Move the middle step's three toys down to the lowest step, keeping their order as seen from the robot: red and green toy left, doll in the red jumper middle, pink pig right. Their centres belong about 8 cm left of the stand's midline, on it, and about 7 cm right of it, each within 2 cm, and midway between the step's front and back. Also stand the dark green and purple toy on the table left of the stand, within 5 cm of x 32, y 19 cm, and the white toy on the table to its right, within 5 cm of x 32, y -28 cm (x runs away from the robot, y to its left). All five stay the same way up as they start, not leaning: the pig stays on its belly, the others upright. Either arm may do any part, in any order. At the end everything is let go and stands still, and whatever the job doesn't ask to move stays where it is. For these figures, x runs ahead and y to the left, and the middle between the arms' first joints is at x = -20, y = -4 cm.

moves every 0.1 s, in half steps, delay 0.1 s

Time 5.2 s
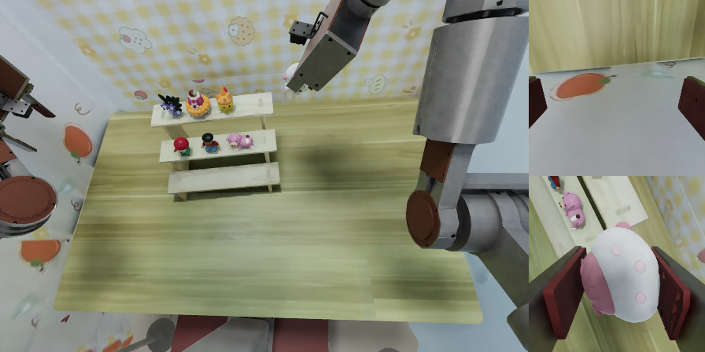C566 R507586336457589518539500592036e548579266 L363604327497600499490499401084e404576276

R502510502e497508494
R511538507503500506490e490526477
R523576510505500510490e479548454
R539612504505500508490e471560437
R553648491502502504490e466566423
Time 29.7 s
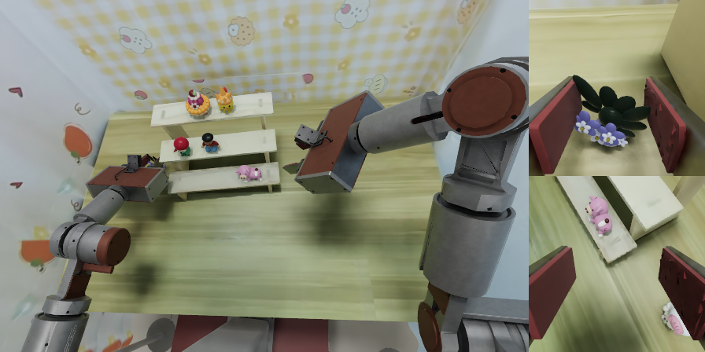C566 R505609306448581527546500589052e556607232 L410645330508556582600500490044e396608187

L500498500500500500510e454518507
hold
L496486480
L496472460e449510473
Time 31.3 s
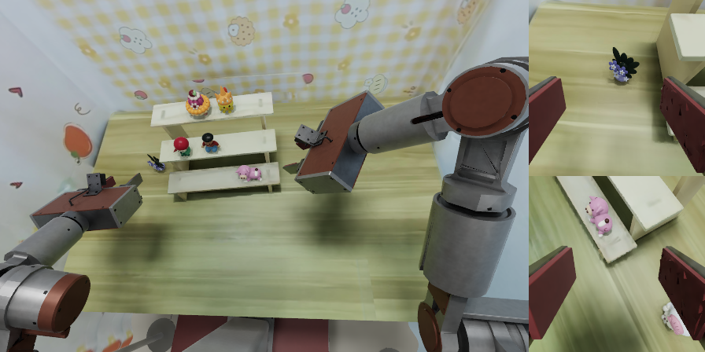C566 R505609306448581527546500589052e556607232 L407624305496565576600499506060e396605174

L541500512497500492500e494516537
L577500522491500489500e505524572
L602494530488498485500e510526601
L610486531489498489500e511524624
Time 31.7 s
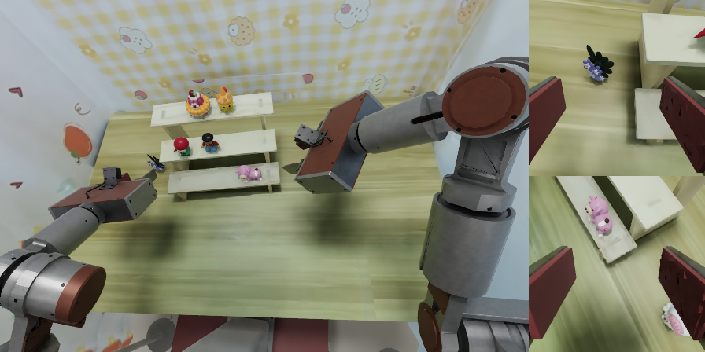C566 R505609306448581527546500589052e556607232 L419624308500569572599493507060e396608186

L602476530489496495500e512516637
L583468530490490503500e515504651
L557464526493486509500e515492647
L533458527497482512500e512482634
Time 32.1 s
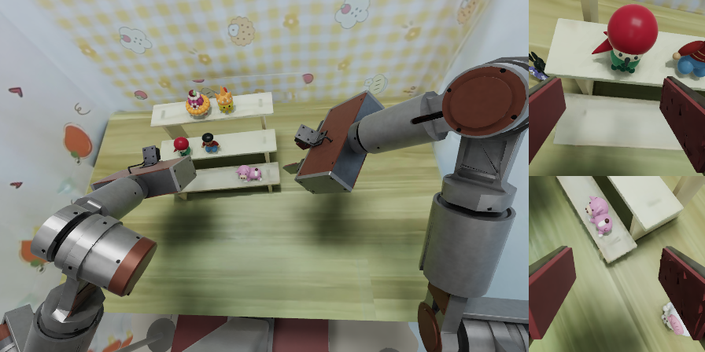C566 R505609306448581527546500589052e556607232 L439620314498576565599491514060e399610213

L511458525501480514500e510476616
L496464521503484514500e505478586
L491478513505488510500e501486550
L493490507504494504500e496496521
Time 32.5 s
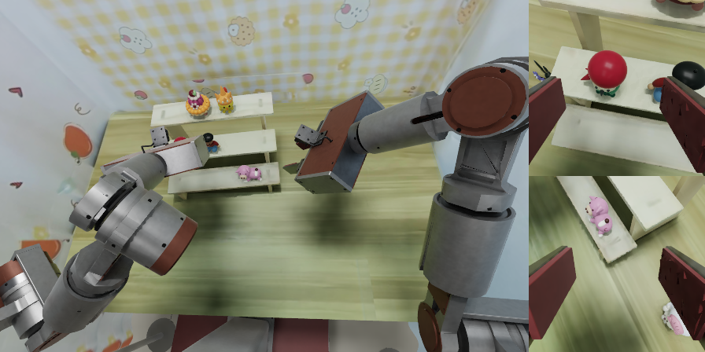C566 R505609306448581527546500589052e556607232 L443612318484575564597499525060e402606234

L494498503
L494502501
L492502501
L492500501
L494500501
hold
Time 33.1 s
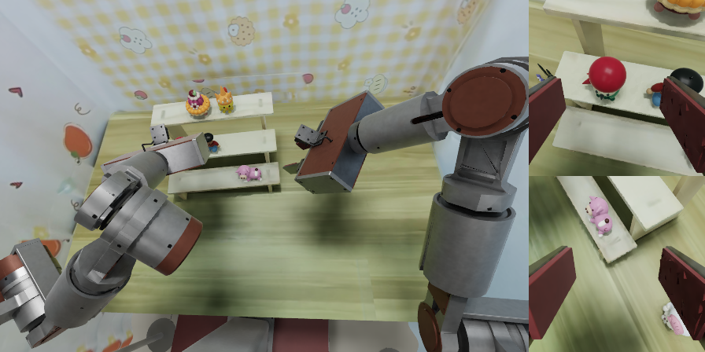C566 R505609306448581527546500589052e556607232 L443612318483574565597500526060e402605237

hold
hold
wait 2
L494520517e494504497
L481558548e481512488
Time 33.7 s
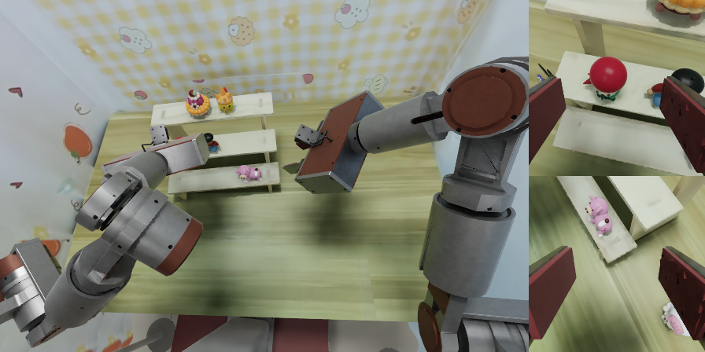C566 R505609306448581527546500589052e556607232 L443612319483574565597500526060e402606236

L475564553e479512488
L486534524e489506493
L496508504
hold
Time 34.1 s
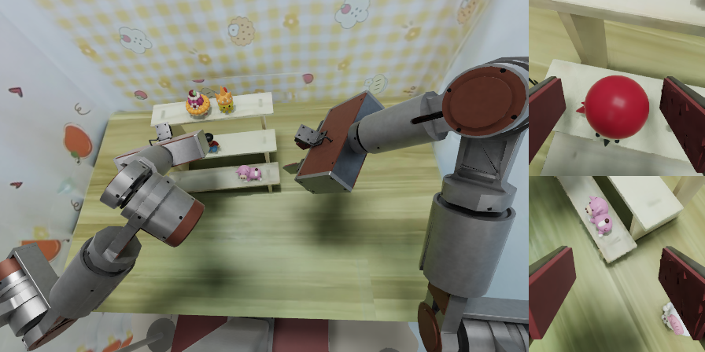C566 R505609306448581527546500589052e556607232 L439621327482574565596500527060e398608235

hold
hold
L500500500500500500462
L500500500500500500462
L500500500500500500480
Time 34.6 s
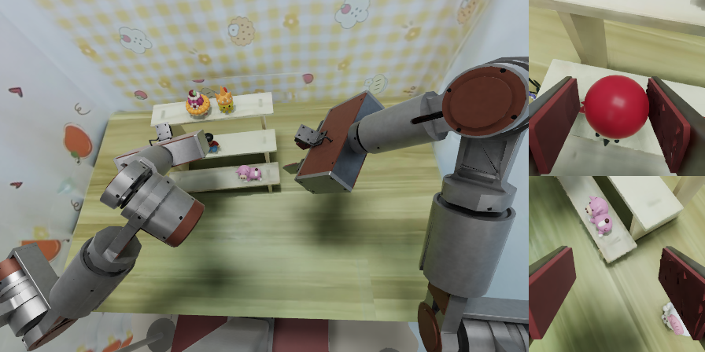C566 R505609306448581527546500589052e556607232 L439621327482574565596500527038e398608235

L500500500500500500487
L500500500500500500487
L500500500500500500487
L500480498
L500460498
L504458478
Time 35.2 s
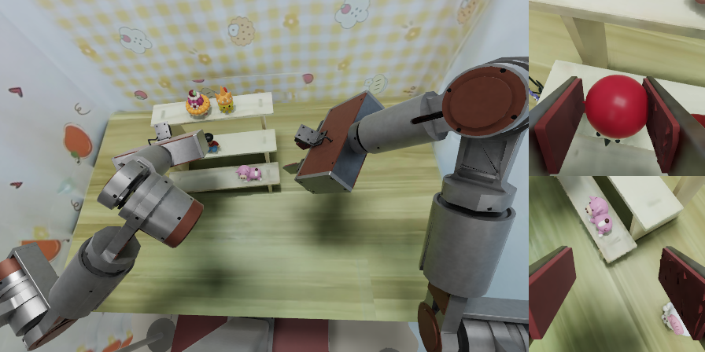C566 R505609306448581527546500589052e556607232 L439619326482574565596500526035e399607235

L503464455
L505470449
L505470447
L503482470
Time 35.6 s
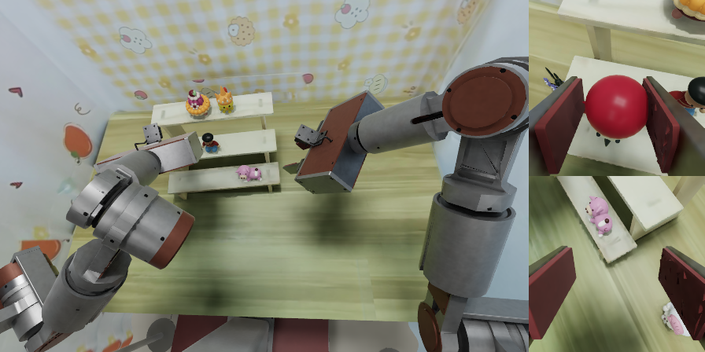C566 R505609306448581527546500589052e556607232 L439612319482574565596500527035e402606233

L501496492
hold
hold
L500514502e499504490
L500550500e490512463
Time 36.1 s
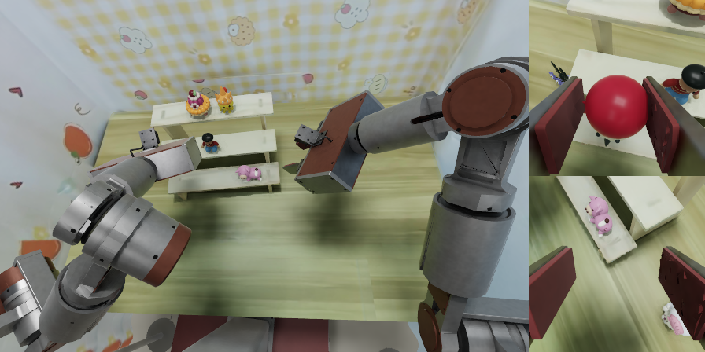C566 R505609306448581527546500589052e556607232 L440610315483574565596500526035e403607230

L497590494e483520435
L497608488e480520422
L498606478e482516423
L498570480e489508449
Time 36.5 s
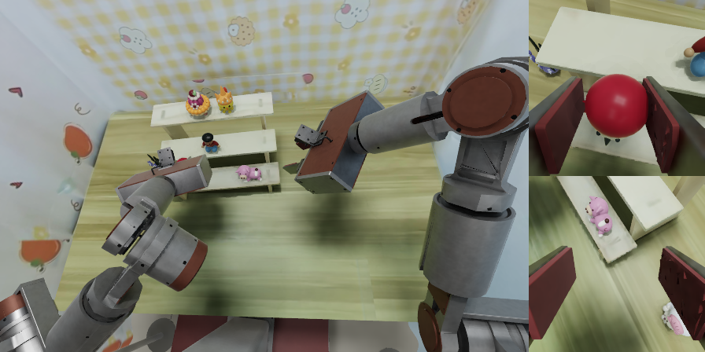C566 R505609306448581527546500589052e556607232 L440628314483574565597499526035e400610219

L497530490e496502478
L500506498
hold
hold
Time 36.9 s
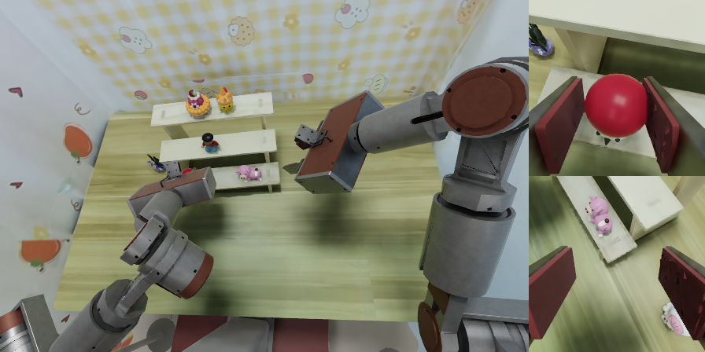C566 R505609306448581527546500589052e556607232 L440635312483574565597500526035e398611213

hold
L500502500
L500504500
L500504500e482506524
L500504500e479506530
L498504502
L500504500
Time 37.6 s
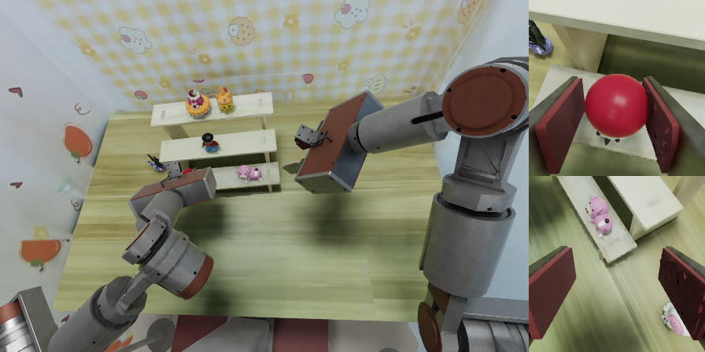C566 R505609306448581527546500589052e556607232 L440636312482574565596500526035e396612216

L500506500
L500506500e489502515
L500506500e488504517
L500500500
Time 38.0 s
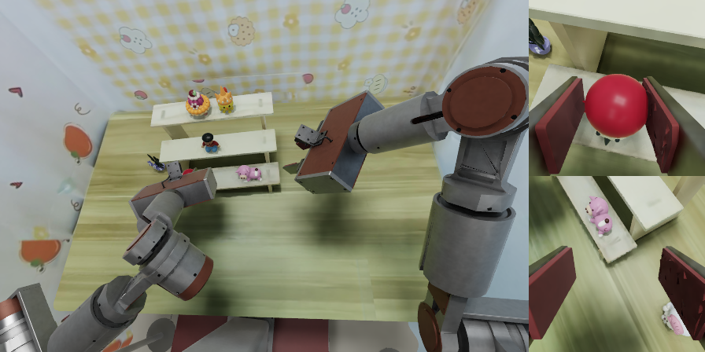C566 R505609306448581527546500589052e556607232 L440636312483574565596499526035e394612217

L500500500
hold
hold
L500500500500500500518
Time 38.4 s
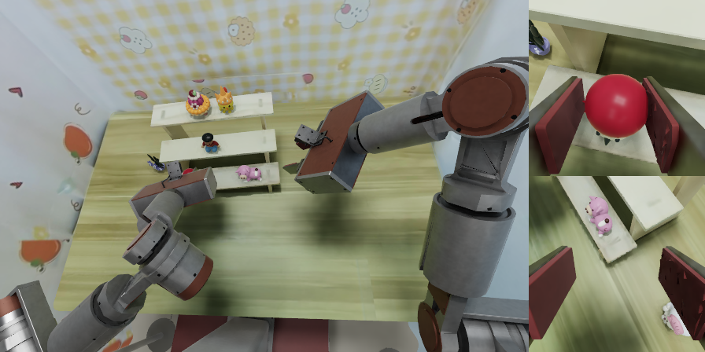C566 R505609306448581527546500589052e556607232 L440636313483574565596499526035e394613218

L500500500500500500518
L500500500500500500507
hold
L507478485
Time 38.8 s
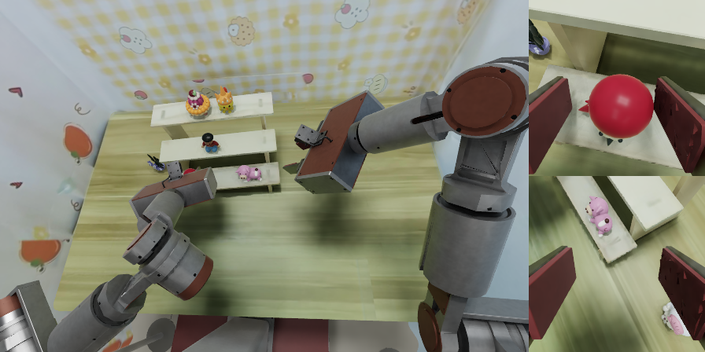C566 R505609306448581527546500589052e556607232 L440636312483574565596499526052e394613218

L513456471
L532436495498512498500e521490530
L547428525496524498500e524484558
L553422543498528500500
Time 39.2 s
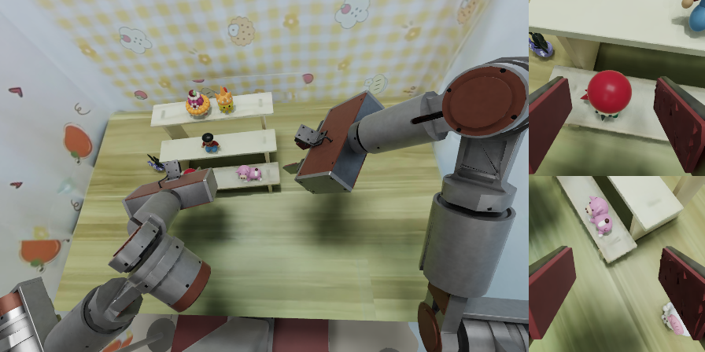C566 R505609306448581527546500589052e556607232 L443629309485575564597501523052e396611220

L555422549498530498500
L544434542498524498500
L535448533498518498500
L520472516500510498500e525486509
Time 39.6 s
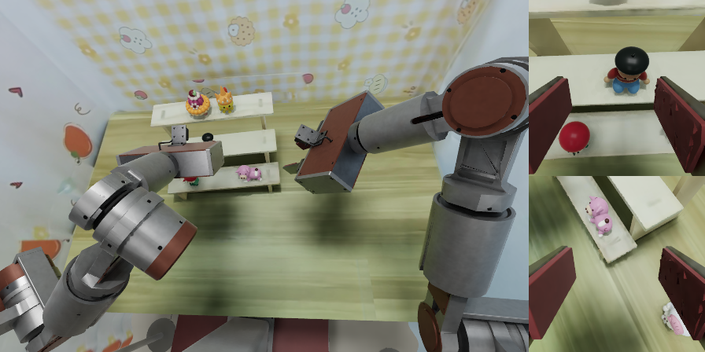C566 R505609306448581527546500589052e556607232 L454613319500576565600500500052e403606233

L506490503e513496491
hold
hold
hold
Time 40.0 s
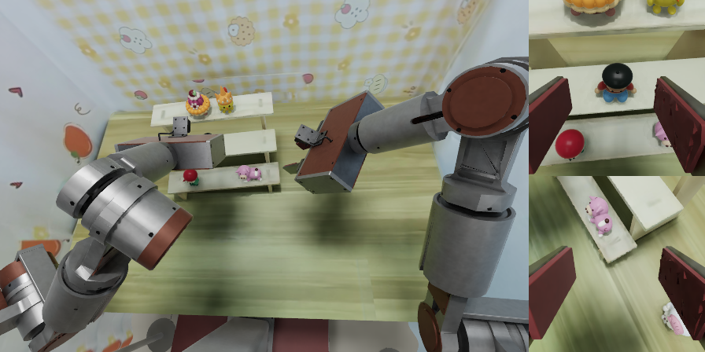C566 R505609306448581527546500589052e556607232 L456610320502576564600499498052e406604234

L502516516e498500504
L506550544e489502511
L505556548e487502513
L500528522e495500509
L500506504
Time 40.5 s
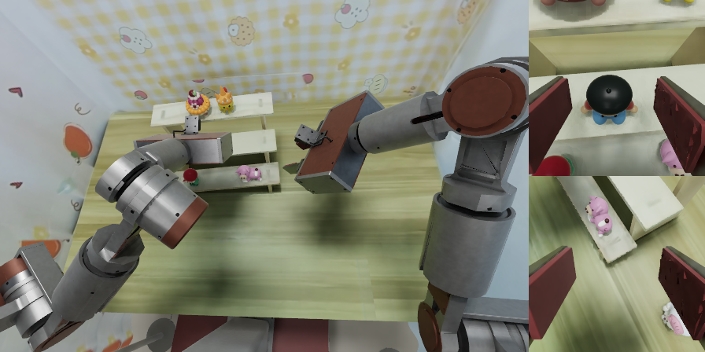C566 R505609306448581527546500589052e556607232 L457618327502577564600500497052e404605235

hold
hold
hold
L500500500500500500461
L500500500500500500461
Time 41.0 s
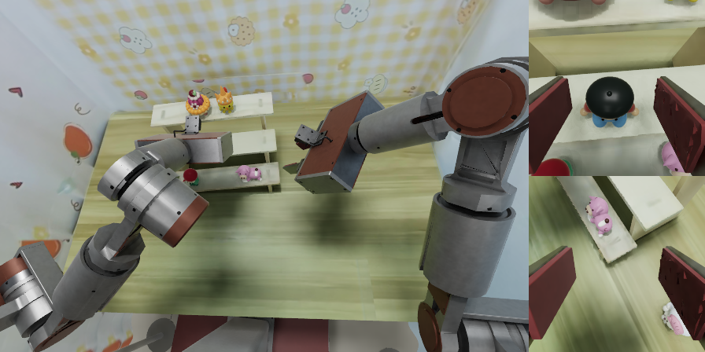C566 R505609306448581527546500589052e556607232 L457619327502577564600500497042e404605235

L500498500500498500480
L500500500500500500484
L500500500500500500484
L498500500500500502484
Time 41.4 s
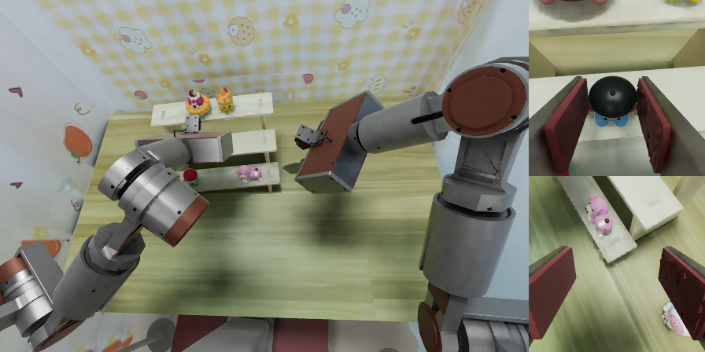C566 R505609306448581527546500589052e556607232 L457619327502576564600500498030e404605235

L500480500
L500460500
L505456473500496500490
L509460447500492500490e537490466
L506478463e525494471
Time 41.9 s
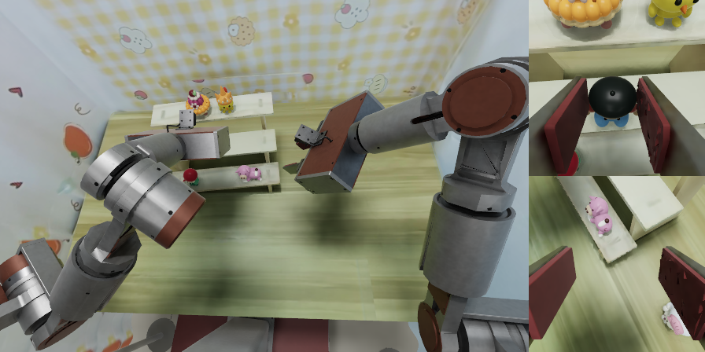C566 R505609306448581527546500589052e556607232 L457611324500576565600500500030e407603236

L503496490
L500500500
hold
L503528494500496500490e493506491
L514588478500488500490e479520470
